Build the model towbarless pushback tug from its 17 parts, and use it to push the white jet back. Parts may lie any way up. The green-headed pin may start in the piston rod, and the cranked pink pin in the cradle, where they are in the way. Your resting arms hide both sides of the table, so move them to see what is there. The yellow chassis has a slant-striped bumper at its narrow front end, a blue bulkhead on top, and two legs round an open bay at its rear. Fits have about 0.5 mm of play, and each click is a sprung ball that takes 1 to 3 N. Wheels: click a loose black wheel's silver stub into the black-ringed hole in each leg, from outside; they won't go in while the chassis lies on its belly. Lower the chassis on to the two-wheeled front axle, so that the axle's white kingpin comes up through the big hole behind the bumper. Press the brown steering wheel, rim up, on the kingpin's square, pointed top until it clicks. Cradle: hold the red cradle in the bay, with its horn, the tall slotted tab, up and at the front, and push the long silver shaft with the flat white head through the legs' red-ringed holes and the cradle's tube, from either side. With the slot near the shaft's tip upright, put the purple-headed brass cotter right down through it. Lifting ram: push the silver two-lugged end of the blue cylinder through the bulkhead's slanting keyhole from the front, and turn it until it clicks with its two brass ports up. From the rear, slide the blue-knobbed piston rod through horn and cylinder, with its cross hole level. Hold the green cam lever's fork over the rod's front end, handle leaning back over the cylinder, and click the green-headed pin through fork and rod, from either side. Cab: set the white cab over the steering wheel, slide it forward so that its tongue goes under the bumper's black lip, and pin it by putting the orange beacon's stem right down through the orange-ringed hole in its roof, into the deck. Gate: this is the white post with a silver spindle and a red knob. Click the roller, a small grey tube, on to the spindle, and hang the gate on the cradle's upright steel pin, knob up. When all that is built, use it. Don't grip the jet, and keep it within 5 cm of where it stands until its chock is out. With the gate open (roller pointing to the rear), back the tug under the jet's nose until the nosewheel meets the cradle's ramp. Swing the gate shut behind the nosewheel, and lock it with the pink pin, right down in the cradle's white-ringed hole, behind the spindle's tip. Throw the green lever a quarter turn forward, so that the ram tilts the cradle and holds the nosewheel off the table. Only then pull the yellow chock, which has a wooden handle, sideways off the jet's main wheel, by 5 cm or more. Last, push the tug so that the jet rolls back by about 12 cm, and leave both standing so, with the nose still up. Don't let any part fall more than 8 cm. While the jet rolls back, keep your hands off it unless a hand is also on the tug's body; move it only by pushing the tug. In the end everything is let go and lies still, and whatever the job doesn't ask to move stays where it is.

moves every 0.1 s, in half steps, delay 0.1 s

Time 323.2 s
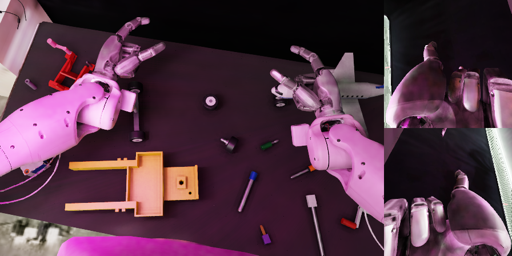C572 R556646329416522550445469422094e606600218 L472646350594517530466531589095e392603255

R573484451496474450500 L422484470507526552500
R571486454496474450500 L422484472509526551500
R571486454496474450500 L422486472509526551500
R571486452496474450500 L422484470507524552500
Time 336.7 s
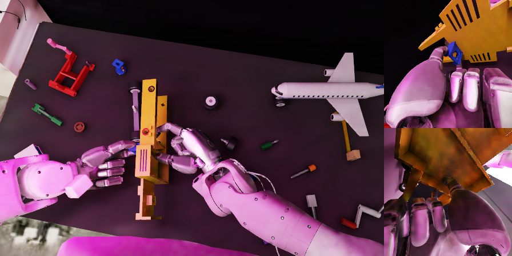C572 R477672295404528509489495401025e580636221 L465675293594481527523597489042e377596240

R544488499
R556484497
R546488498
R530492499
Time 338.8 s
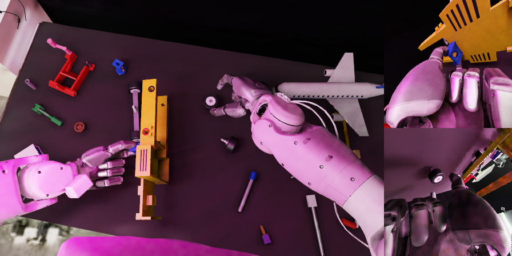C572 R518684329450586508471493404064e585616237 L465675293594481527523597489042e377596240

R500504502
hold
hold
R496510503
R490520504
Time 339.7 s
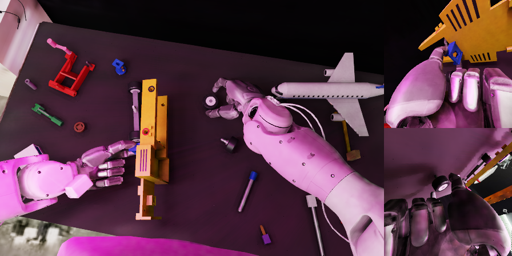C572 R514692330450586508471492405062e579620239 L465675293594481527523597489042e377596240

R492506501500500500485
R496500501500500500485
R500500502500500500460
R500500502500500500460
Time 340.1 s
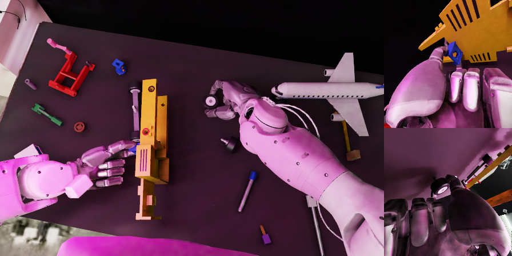C572 R513693330450586508471493404043e577621239 L465675293594481527523597489042e377596240

R500500500500500500460
R500500500498500500460
R502500500498500500460
hold
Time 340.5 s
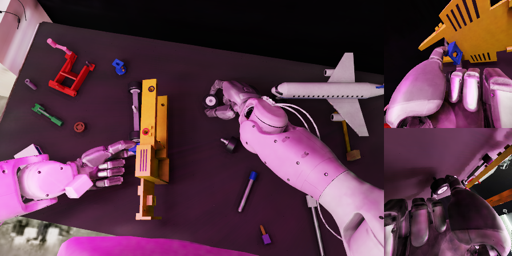C572 R513693330450586508472492404043e577621239 L465675293594481527523597489042e376595240

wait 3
L485486505507508505490
L469472507512514510490
L464462512523524516490
L465460512532534523490
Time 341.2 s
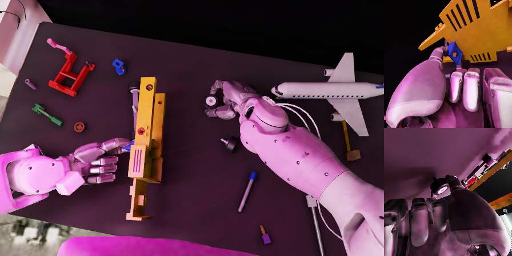C572 R513693330450586508472492404043e577620239 L460670294598486514515599496042e374592237

L472464513537536526490
L478470512539534526490
L484476511540534524490
L488480510540534524490
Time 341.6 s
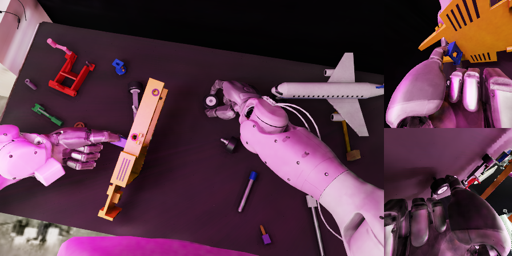C572 R513693330450586507472492404043e577620239 L455664296599506486498597524042e372588234

L493482509540532524490
L495482507542530523490
L497486507542530521490
L499490508544530521490
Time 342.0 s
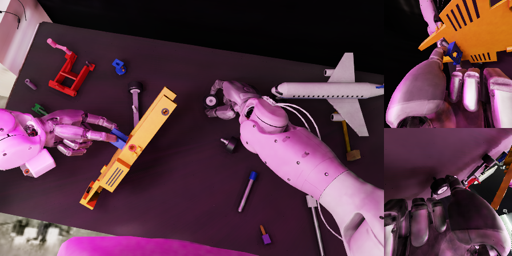C572 R513693330450586507472492404043e577620239 L454661297590530468491584554042e372586233

L503492506544532521490
L505492507544530519490
R501478494495502505490 L507494507545530517490
R502456486487502508490 L509496505547530516490
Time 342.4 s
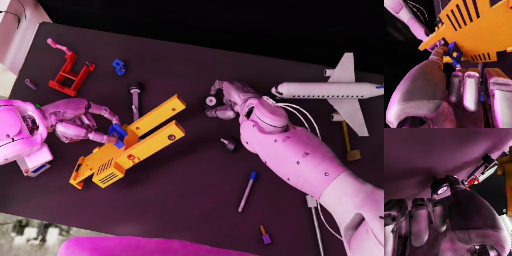C572 R513691329448585506471489405043e579619239 L455660298575555463496559581042e372585233

R505436471471502519490 L511500504547528516490
R507424456459504531490 L513502504547528516490
R510432452455506534490 L517504503547530514490
R508448450453506532490 L519504503547530512490
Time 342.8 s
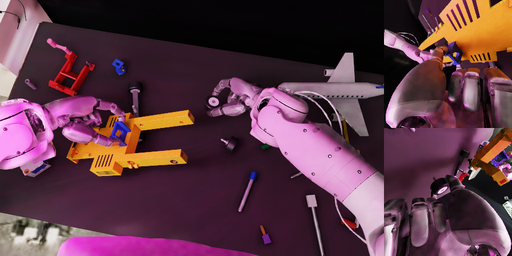C572 R514675319430569482475453415043e587616235 L458660299557578474513523597042e372585234

R508458448453506532490 L521508503547530512490
R508466448453506534490 L523512502547530512490
R508478448453506534490e518488489 L530518499547530512490
R508486448453506532490e515486493 L534520498546532510490
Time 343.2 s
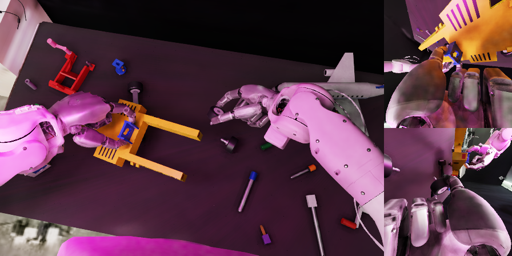C572 R515670309416542467487424436043e591615232 L463663299546588490532494594042e374586237

R508500452455506532490 L540526499540530510490
R506514452457504532490 L546532496536526508490
R505524467471502519490 L538526496525516504490
R501526484485502509490e495496509 L526520498512508502490
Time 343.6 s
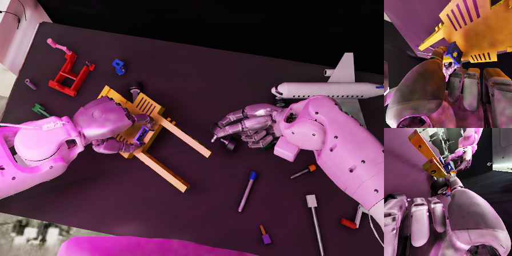C572 R517671300409514462502408461043e592615231 L471669298540591505550473582042e378588243

R499514492493500505490e498488511 L512510500504504501490
L504502499
hold
hold
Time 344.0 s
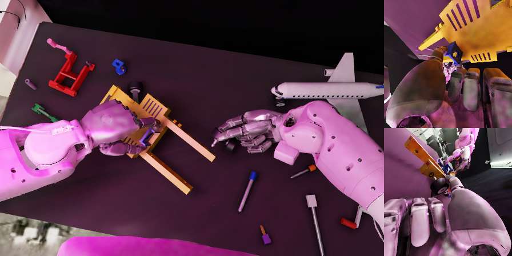C572 R517673299408511462504407464043e591615232 L473670298540591506551472581042e379589245

hold
R495502497500502500490
R490506491500504502490
R495506495
hold
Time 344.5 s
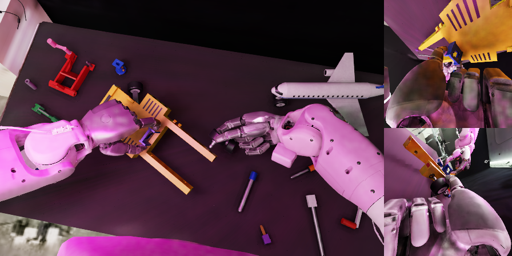C572 R516674298408510463505407464043e592615231 L473670298540591506551472581042e379589245

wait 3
R498500498
R497500496
R497502494
R497502494e503486508
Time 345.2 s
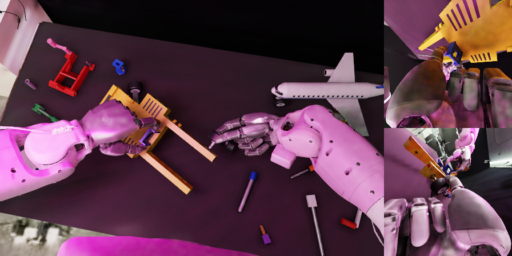C572 R515674298408510463505407464043e592615231 L473670298540591506551472581042e379589245

R495502495e504482510
R495500497
R497502496
R497502494
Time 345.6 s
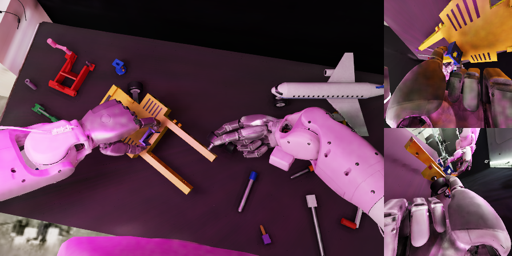C572 R515674297408510463504407464043e592613232 L473670298540591506551472581042e379589245

R495502495
R495502495
R495502495e501486508
R495502495e502484510
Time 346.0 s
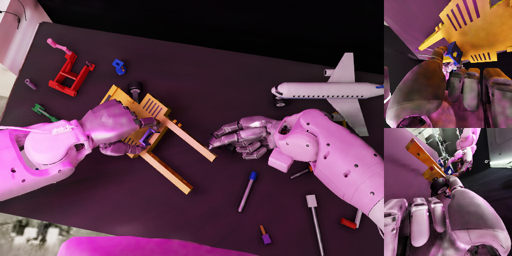C572 R514675296408510463505407464043e592613232 L473670298540591506551472581042e379589245

R495502497
R495502495
R495502495
R495502495
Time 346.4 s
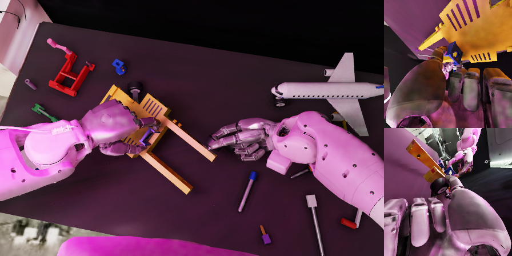C572 R513675295408510463504407464043e593611232 L473670298540591507551472581042e379589245

R495502495
R495502495
R495502495
R495502493e501490506
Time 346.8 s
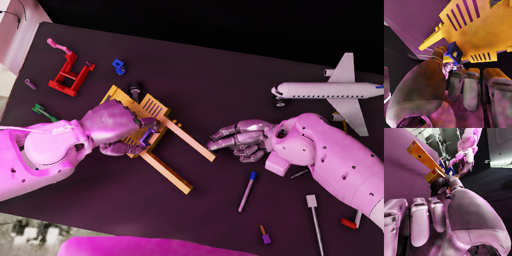C572 R512676294407510464504407464043e593611232 L473670298540592506551472581042e379589245

R500500500
R500500500
hold
hold
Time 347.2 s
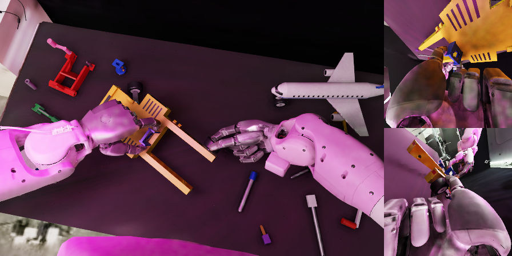C572 R512676294407510463504407464043e593610233 L473670298540592506551472581042e379589245

hold
R498500498500500500530
R500500498500500500530
R500500498500500500525
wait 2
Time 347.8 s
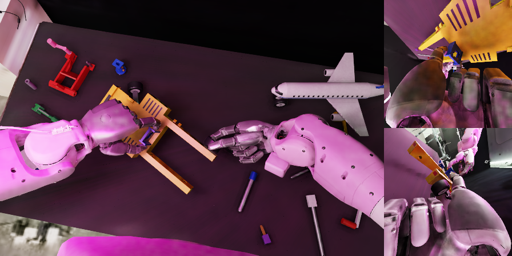C572 R512676294408510463505407464068e593610233 L473670298540591507551472581042e379589245

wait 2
R511500504
R520498509
R533496513
R541494515
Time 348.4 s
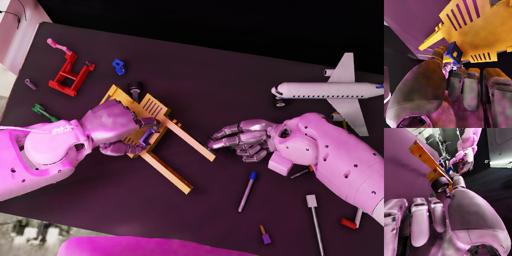C572 R516676295408510463504407464068e593610233 L473670298540591507551472581042e379589245

R533496515
R522496511
R509496505
hold
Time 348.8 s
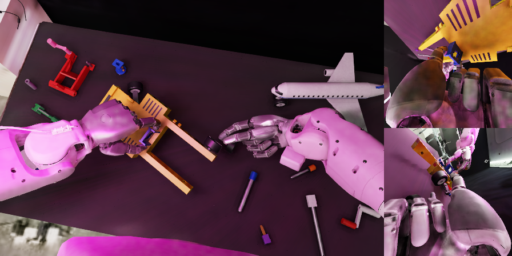C572 R521675297407510463504407464068e594609233 L473670298540591507551472581042e379589245

hold
hold
R516482497 L481486509
R534464494502500498500 L465472518
R556440493504502489500 L433464538
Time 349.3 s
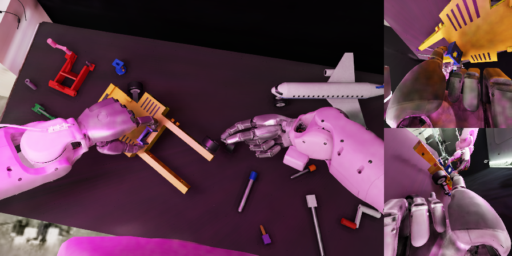C572 R525672297408511463504407463068e597606230 L469667300540591506552472581042e377588243

R569422490507502483500 L411462549
R570436492515504469500 L400470557
R563458491521506458500e542430450 L398478558
R546502496527506453500e527446467 L399488553
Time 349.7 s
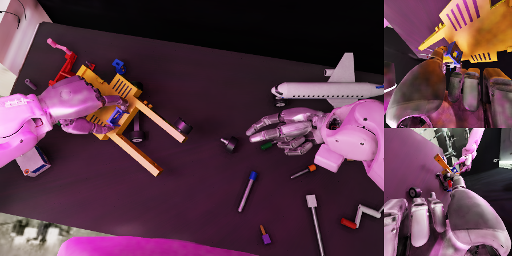C572 R538659294412534468483413454068e605596222 L449661311540591506552472581042e374586238

R531540503529506453500 L403496553
R508574509527506457500 L431508538
R492596515526506459500 L459516523
R470598513519504470500 L482510511
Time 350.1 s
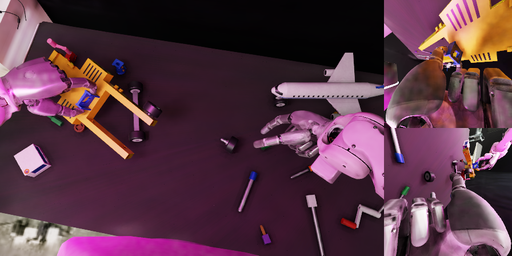C572 R540676297430570484452437439068e605593223 L433663320540592506551472581042e374586238

R454592514513504482500e460518562 L496502503
R457566509507502491500e461508555
R467538508503498495500
R485520505
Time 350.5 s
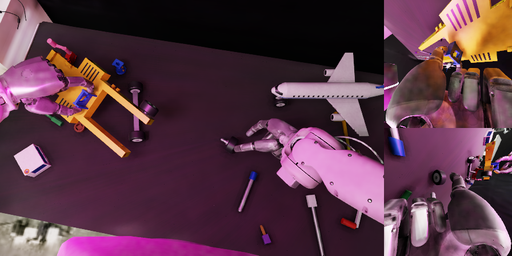C572 R533687299435575488447444436068e600596230 L433663320540592506551472581042e375586239

R496506501
hold
hold
R494508499
R488516500
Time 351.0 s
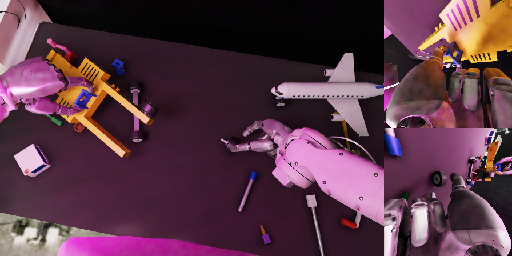C572 R532689299435575488447444436068e598597232 L433663320540591506551472581042e375586239

R480524499500500500492
R473528498502500500492
R479520497500500500493e480498524
R488512498e483490521
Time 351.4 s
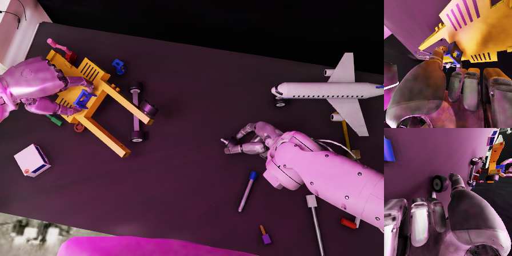C572 R529693298435575489447444436060e596599234 L433663320540591506551472581042e375586239

R500500500
R500500500500500500500
hold
hold
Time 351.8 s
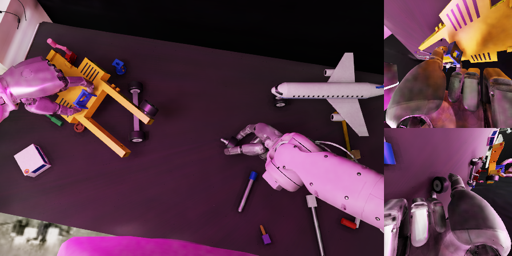C572 R529693298434575489447444436058e596599234 L433663320540591506551472581042e375586239

hold
R500500500500500500508
R500500500500500500508
hold
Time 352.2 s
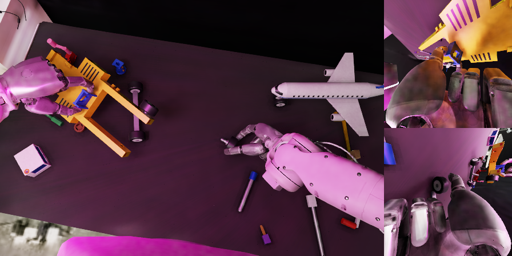C572 R528693298434575489447444436063e596599234 L433663320540591506551472581042e375586239

hold
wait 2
R512486502
R523474504
R517482503
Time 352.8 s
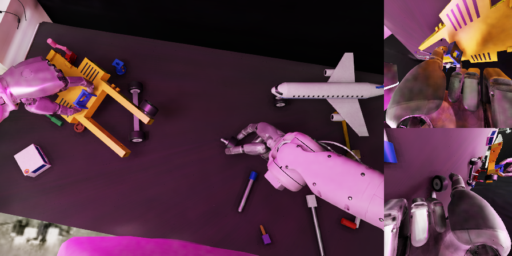C572 R531690299434575489447444436064e597598233 L433663320540591506551472581042e375586239

R506496501
R500500498
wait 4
R496506503
R490512504500498500500
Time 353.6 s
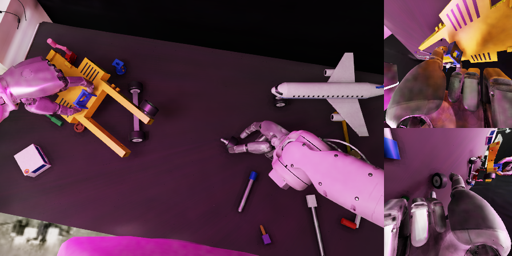C572 R531690299435575489447444436064e598597233 L433663320540591506551472581042e375586239

R484516501500498500495
R480520499500498500495
R484516499e481496521
R488510500e485490519
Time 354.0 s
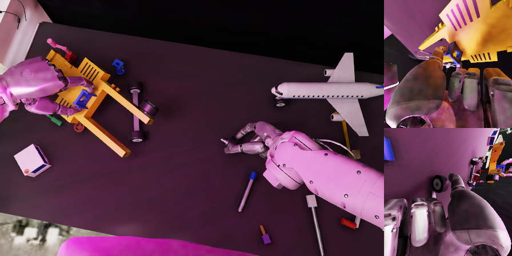C572 R529693299435575489447444436061e596599235 L433663320540591506551472581042e375586239

R500500500
R500500500500500500500
hold
hold
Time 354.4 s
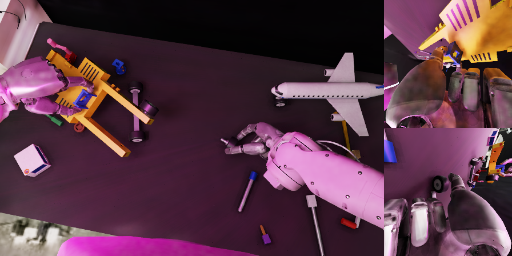C572 R529693298435575489447444437060e596598235 L433663320540591506551472581042e375586239

hold
R500500500500500500506
R500500500500500500506
hold
hold
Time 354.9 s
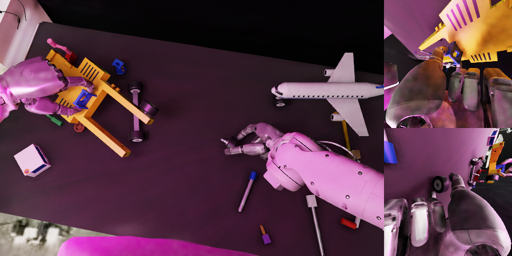C572 R529693298435575489447444437064e597598234 L433663320540591506551472581042e375586239

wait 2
R511486502
R523474504
R517482503
R504496499
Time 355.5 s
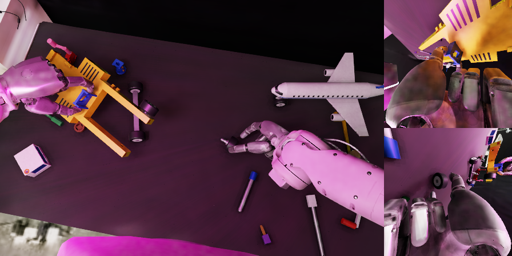C572 R532690299435575489447444437064e598596233 L433663320540591506551472581042e375586239

R500500498
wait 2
R494504501
R486510502
R480516501500498500495
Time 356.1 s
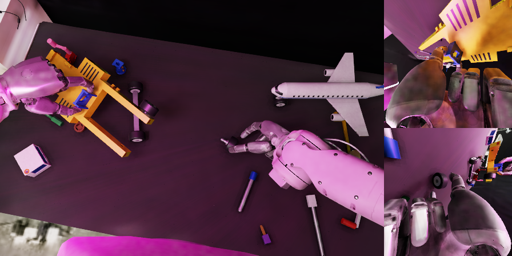C572 R531691299435575489447444437064e597596234 L433663320540591506551472581042e375586239

R478520502500498500495
R484516501500500500495e481496521
R490510500e485490519
R489506498500498500488
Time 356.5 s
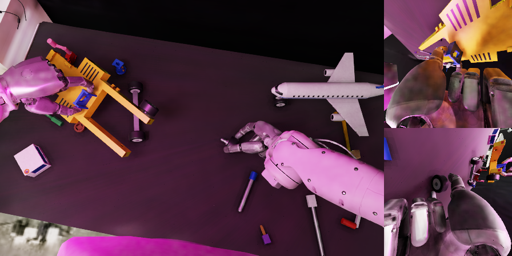C572 R527692300435575490447445436058e594597237 L433663320540591506551472581042e375586239

R499512492498500500489
R501502496500500500460
R500498500500500500460e495488507
R500500502500500500460e495490509
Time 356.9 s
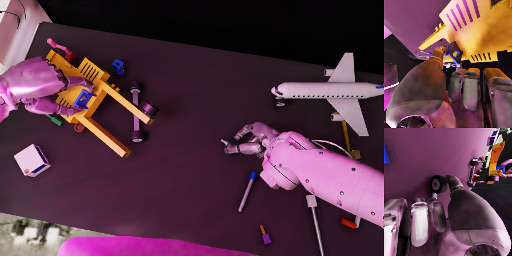C572 R527694299435575489447444436043e594597237 L433663320540591506551472581042e375586239

R500500502500500500460
R500500500500500500460
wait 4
R483488495496504511490 L516492501496488501490
R464476490491510520490 L533486505490478504490
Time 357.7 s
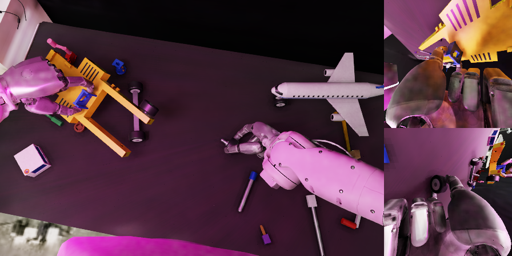C572 R526693299432572489448442438043e594597237 L435662320540592507548473583042e375586239

R445470485485520533490 L554494509483464507490
R430468483481528544490 L571506512477452508490
R433470487481530544490 L579520509475450508490
R438470490481532542490e500528490 L579528509475450508490
